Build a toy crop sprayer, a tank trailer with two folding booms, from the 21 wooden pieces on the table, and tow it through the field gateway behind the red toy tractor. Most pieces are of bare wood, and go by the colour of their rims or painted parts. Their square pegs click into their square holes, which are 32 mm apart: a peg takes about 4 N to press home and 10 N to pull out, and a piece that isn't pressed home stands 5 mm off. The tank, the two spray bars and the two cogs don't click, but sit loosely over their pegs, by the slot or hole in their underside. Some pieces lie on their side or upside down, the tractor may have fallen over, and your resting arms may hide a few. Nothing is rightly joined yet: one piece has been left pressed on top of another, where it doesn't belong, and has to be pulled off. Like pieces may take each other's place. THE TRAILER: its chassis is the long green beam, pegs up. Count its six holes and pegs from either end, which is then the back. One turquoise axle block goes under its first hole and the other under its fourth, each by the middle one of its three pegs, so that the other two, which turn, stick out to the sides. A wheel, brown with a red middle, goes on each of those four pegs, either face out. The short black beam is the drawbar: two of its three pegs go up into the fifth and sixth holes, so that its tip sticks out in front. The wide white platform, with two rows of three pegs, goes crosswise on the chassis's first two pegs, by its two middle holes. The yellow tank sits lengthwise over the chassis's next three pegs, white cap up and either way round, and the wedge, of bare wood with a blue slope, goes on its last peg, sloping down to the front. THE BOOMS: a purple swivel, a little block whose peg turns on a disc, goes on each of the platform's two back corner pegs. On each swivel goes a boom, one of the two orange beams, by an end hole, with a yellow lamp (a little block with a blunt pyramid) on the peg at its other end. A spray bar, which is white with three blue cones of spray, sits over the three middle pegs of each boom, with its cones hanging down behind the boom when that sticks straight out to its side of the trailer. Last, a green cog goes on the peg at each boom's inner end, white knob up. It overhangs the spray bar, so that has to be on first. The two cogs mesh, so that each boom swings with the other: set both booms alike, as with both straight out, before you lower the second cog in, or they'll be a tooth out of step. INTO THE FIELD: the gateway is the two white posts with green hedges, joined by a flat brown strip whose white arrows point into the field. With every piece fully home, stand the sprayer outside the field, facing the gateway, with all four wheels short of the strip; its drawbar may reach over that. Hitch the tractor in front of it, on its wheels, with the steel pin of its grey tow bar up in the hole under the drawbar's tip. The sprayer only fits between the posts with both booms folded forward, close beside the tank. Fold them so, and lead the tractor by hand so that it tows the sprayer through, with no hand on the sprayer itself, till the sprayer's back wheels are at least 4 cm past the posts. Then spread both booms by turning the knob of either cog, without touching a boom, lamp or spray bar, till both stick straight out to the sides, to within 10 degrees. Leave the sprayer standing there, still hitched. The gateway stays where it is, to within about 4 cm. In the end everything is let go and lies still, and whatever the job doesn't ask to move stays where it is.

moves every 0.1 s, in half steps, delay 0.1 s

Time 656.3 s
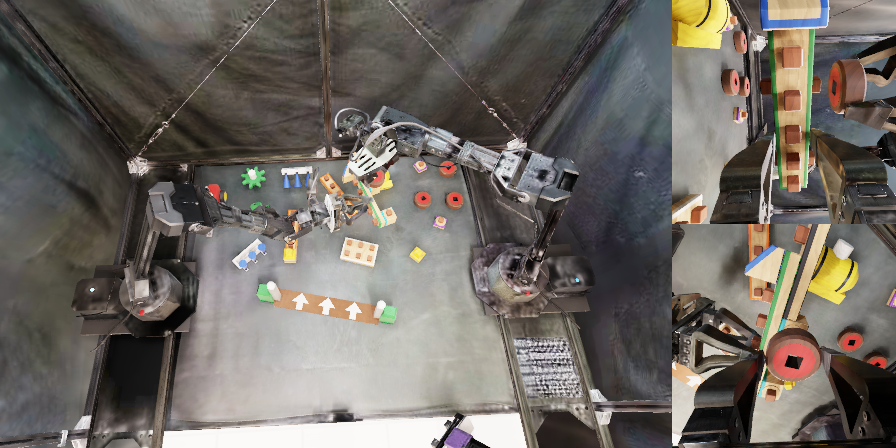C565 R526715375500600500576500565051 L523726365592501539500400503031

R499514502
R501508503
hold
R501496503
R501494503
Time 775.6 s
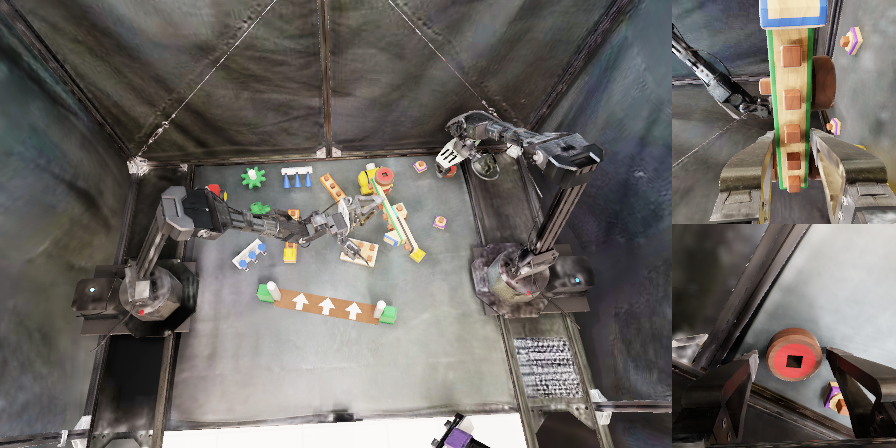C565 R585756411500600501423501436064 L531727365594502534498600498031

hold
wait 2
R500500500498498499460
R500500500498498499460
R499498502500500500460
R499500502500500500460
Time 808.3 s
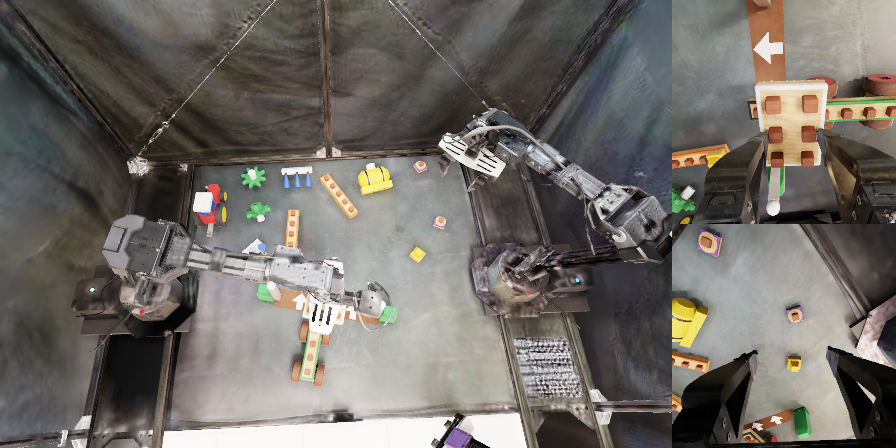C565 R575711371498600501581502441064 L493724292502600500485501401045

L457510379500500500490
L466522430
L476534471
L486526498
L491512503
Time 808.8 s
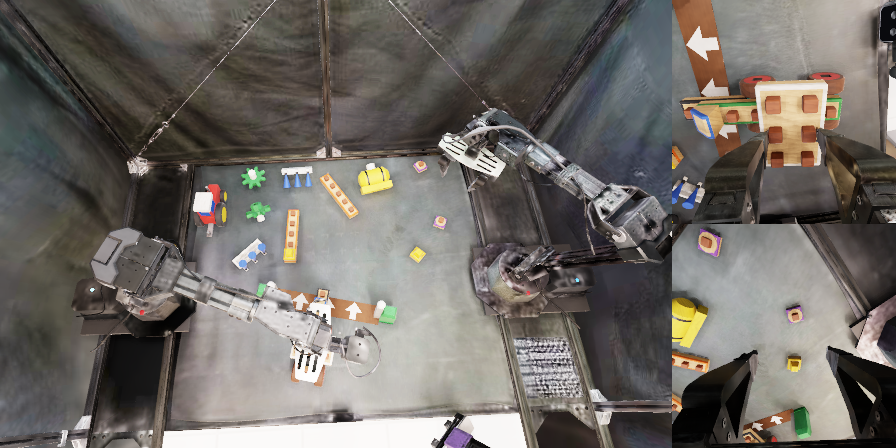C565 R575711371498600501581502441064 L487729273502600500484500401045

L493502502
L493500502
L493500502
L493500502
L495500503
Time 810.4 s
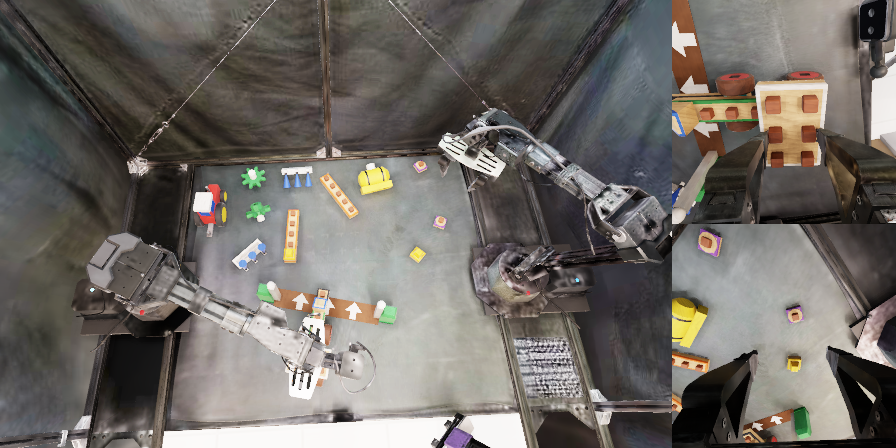C565 R575711371498600501581502441064 L485729265503600500486500401045

L499536497
L496532499
L496524499
L497520497
L498520499
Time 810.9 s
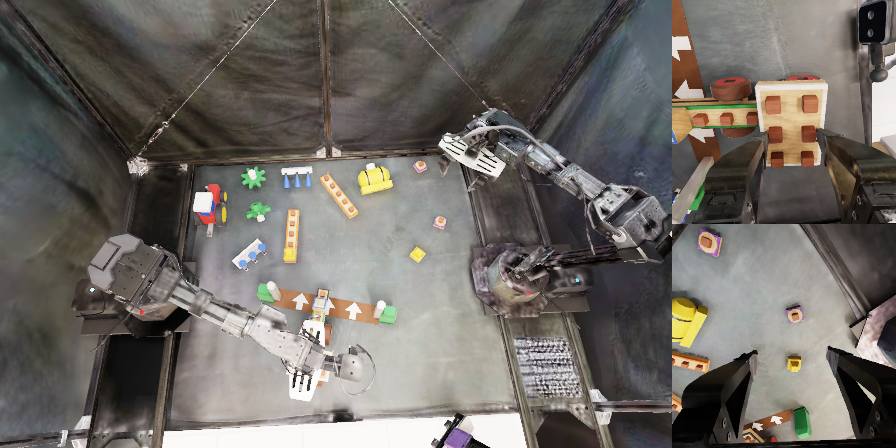C565 R575711371498600501581502441064 L485731265504600500486500401045

L496516499
L496516499
L499512497
L499508497
L499504497
hold
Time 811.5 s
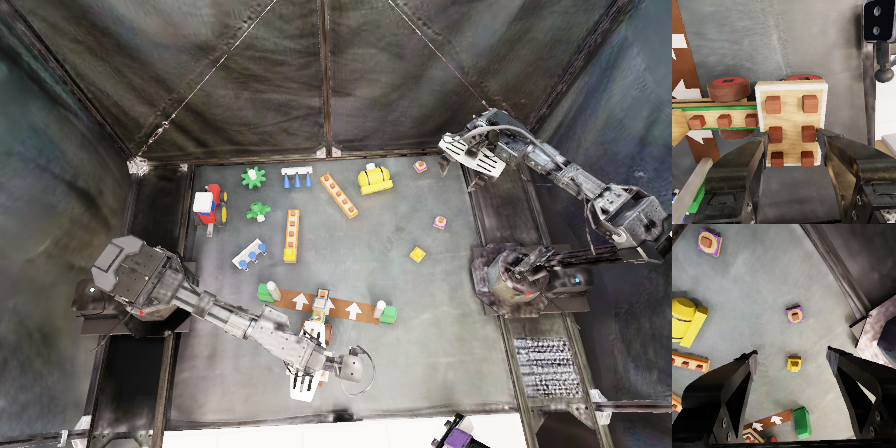C565 R575711371498600501581502441064 L485734265503600500486501401045

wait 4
L497500501
L496502501
L494502500
L496502501
L497500501
hold
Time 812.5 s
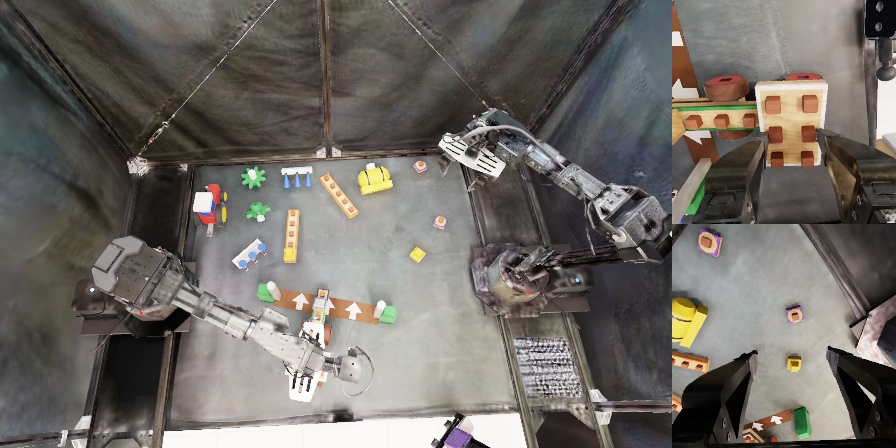C565 R575711371498600501581502441064 L484735265502600501486501401045

hold
L498498499
hold
hold
L498500499
hold
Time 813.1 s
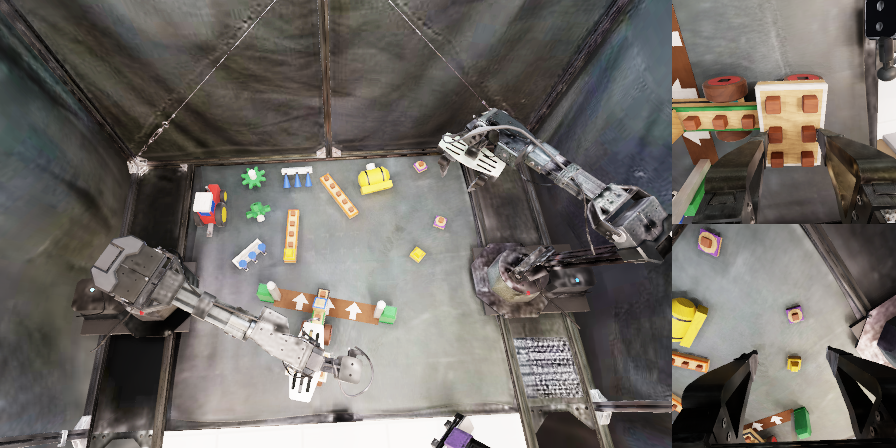C565 R575711371498600501581502441064 L484735264502600501485501401045

hold
L503498499
L503502499
hold
L504502499
L502506501
L503506499
L502504501
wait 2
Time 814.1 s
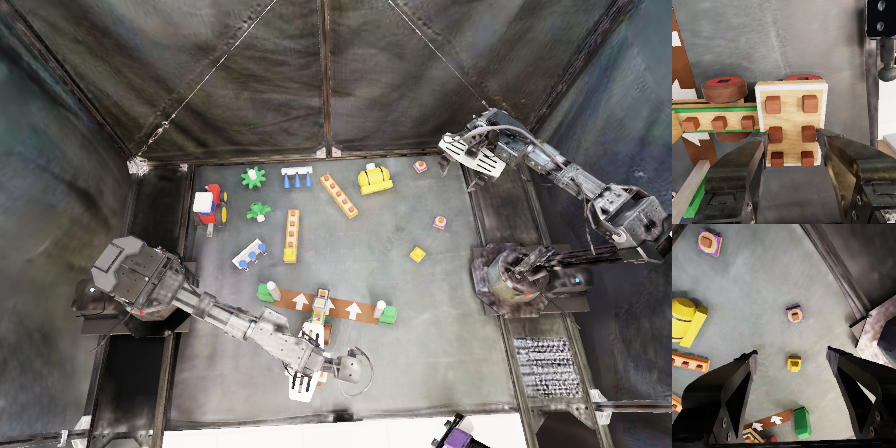C565 R575711371498600501581502441064 L484736264503600501485501401045

hold
hold
hold
L502504501
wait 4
L500506500
L497512501501500503490
L497516501
L495520503501500504490
L491526503502500507490
L488532505502500507490
L487530506502500507490
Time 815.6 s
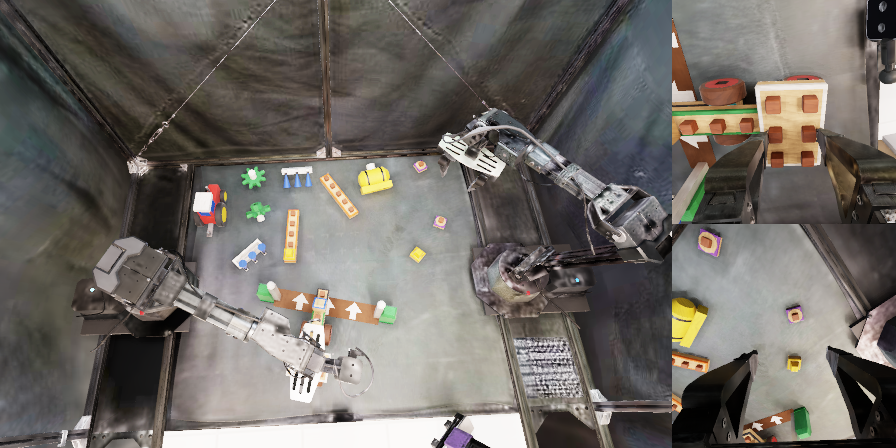C565 R575711371498600501581502441064 L484737264502600500486501401045

L489526507502500507490
L490522505502500507490
L489522503502500507490
L489524507502500507490
L495510503501500503490
L500496500500500500490
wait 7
L502500501500500500517
L500500500500500500517
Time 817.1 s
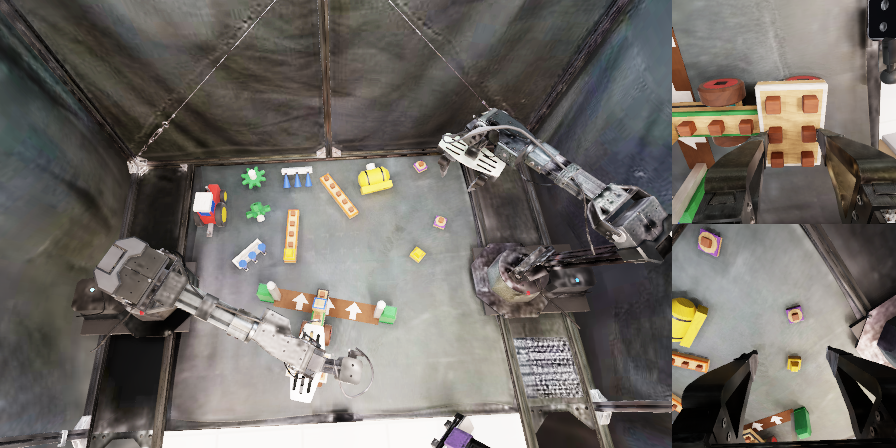C565 R575711371498600501581502441064 L484738264502600500486501401045

L502500501500500500515
hold
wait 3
L500496500
L499490502
L501490503
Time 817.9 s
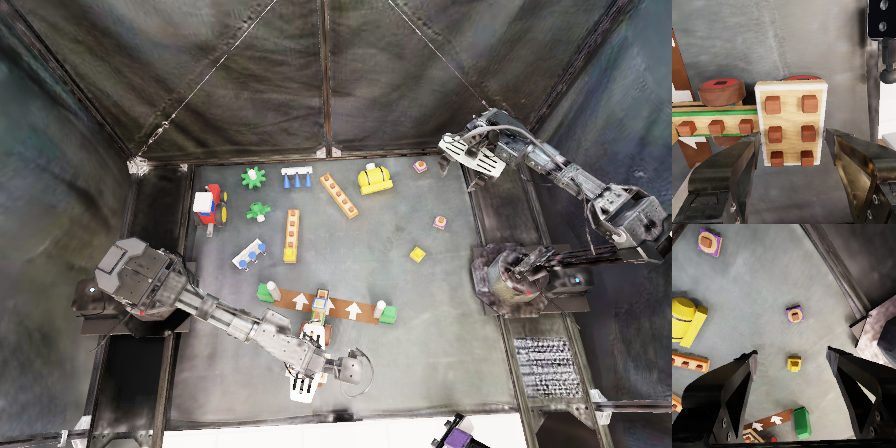C565 R575711371498600501581502441064 L484738264501600500486501401060

L500492500
L502494501
L503494499
L501494498
L500494500
L502496501
L500494500
hold
L500494500
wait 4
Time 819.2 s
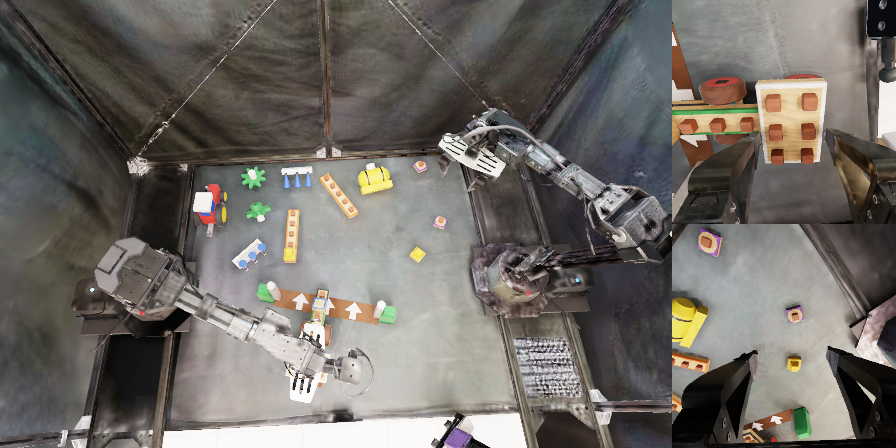C565 R575711371498600501581502441064 L484737264501600500486501401060

hold
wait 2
L500488500
L500472500
L506452514498504499500
L514438528495508496500
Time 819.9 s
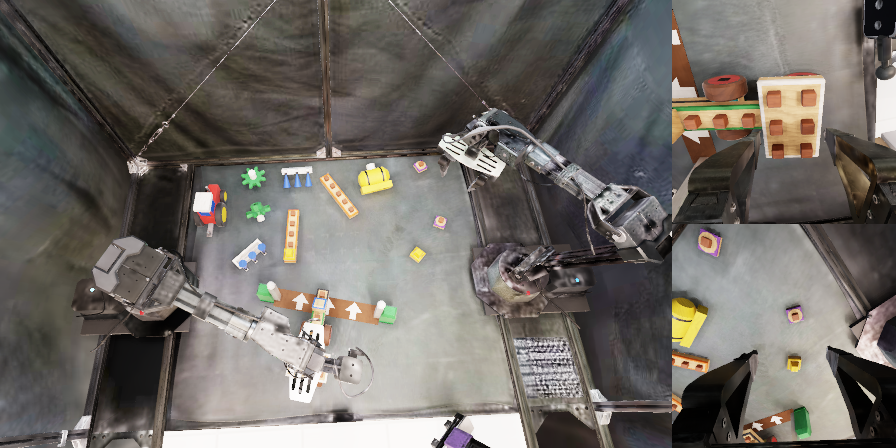C565 R575711371498600501581502441064 L484734264501600500485500401060

L528458576489518494500
L540484616484526491500
L540506648483526486500
L532518653484528484500
L530520646487530481500
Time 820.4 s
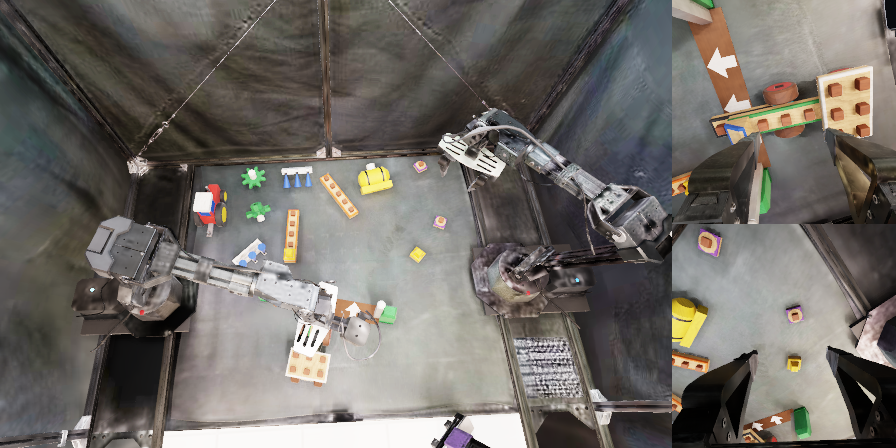C565 R575711371498600501581502441064 L491727286508599491466494406060

L532522643490530478500
L532524643494530473500
L533524643497530470500
L533522645504528470500
L531520645508526469500
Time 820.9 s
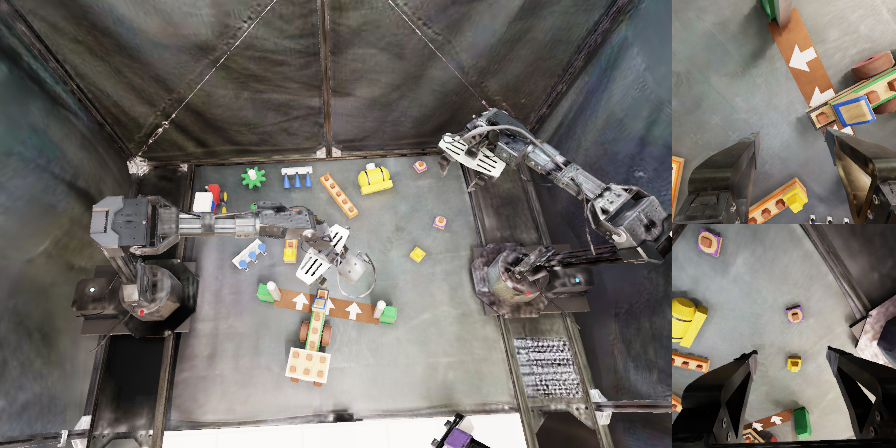C565 R575711371498600501581502441064 L499729320526595483441502420060

L533528643514528471500
L538534643518530470500
L542532644523532469500
L540528648526530471500
L539526647532528473500
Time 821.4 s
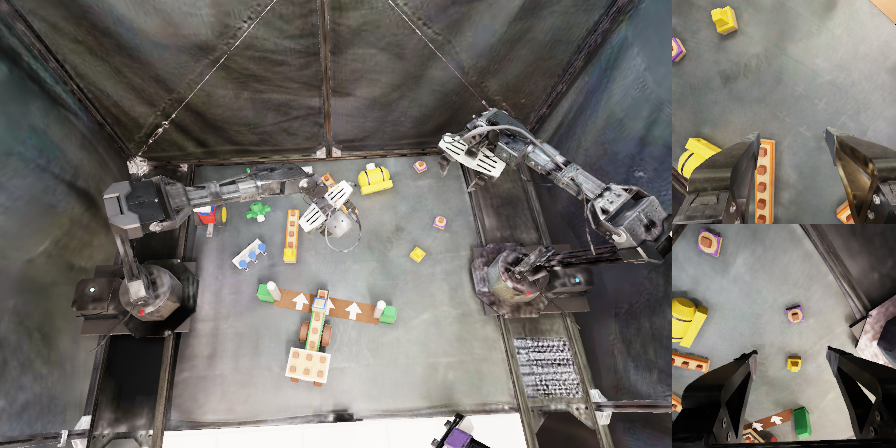C565 R575711371498600501581502441064 L506732353545589489425531442060

L539528651536528472500
L542528648540530473500
L544524649544528474500
L538526641545524479500
L531526632545522483500
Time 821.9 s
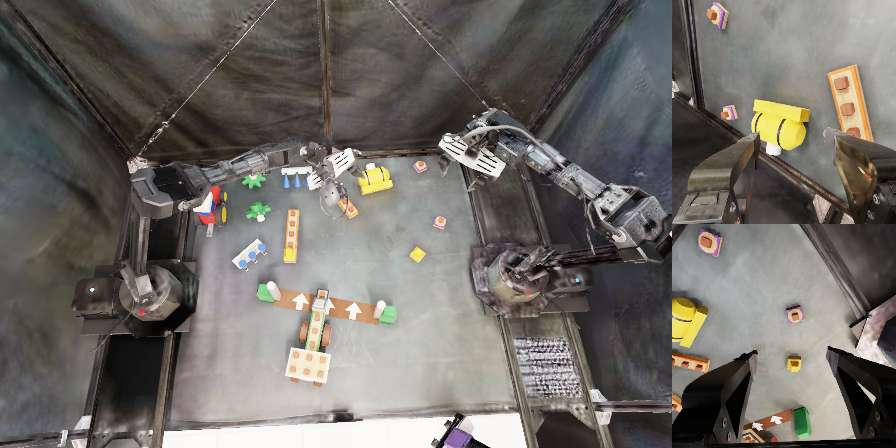C565 R575711371498600501581502441064 L513735387562579504424561479060

L520524599533514490500
L513522571521508492500
L508516534509504497500
L507514511
L506514500
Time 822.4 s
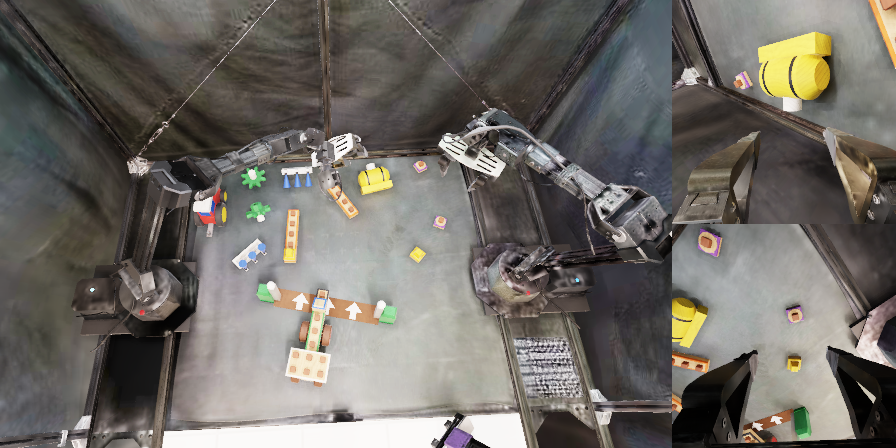C565 R575711371498600501581502441064 L516737406567572515427568502060

L506514496
L506516496
L504508495
L503506499
L503502497
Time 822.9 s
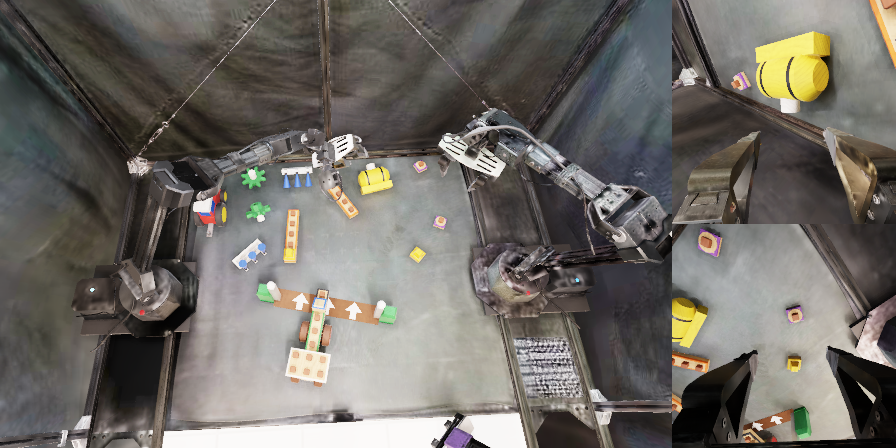C565 R575711371498600501581502441064 L516738406567573515427568502060

hold
hold
hold
L511510497500500500489
L521520499500500500489
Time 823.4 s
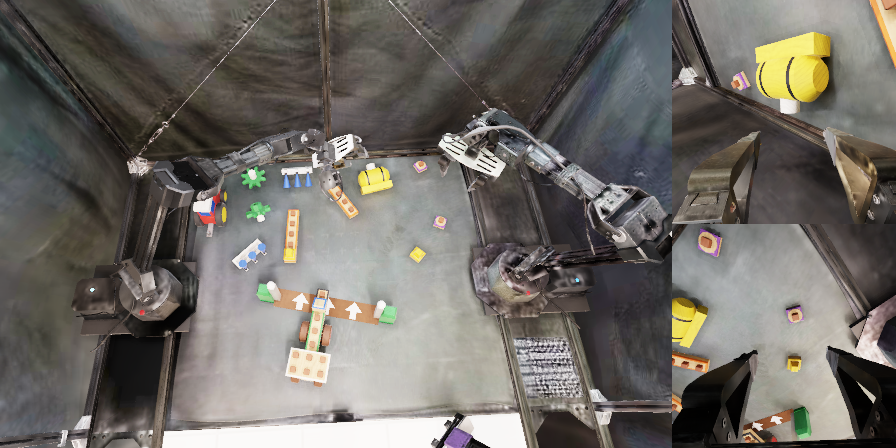C565 R575711371498600501581502441064 L516739406567572515427568501059

L537540502500500500493
L547552505
L542546505
L534536505
L520514502
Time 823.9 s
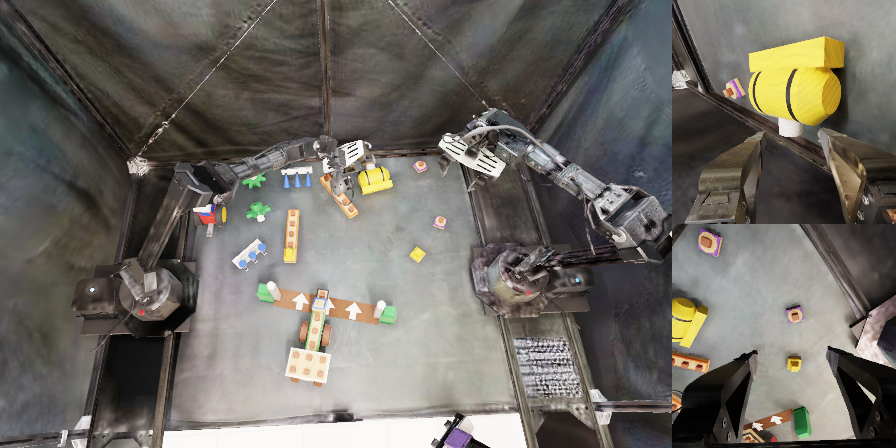C565 R575711371498600501581502441064 L524747407567572515427568500050

L508506501
L503498499
L501496496
L501498496
L501498496
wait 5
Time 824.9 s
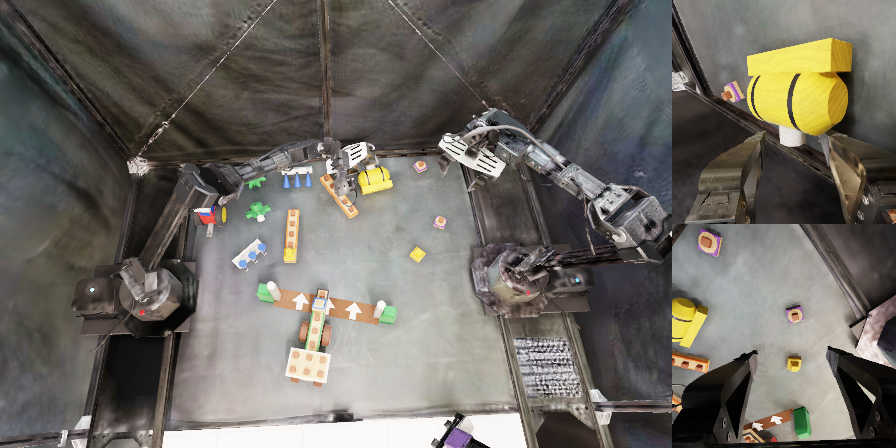C565 R575711371498600501581502441064 L526749407567572515427568501050

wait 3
L499496504
hold
hold
L500498500500500500460
L500498500498500499460
L501498498498500499464
L499498502500500500477
L501496503500500500477
